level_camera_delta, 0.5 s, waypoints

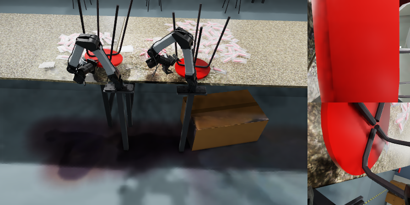R 177 988 1376, 73 59 35, 54 -81 24, 97. L -389 972 1390, 41 19 89, 15 -98 14, 25. Camera 1098, 1 70 71, 100 -2 0

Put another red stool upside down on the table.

R477506467486512522501 L607503553495560493475
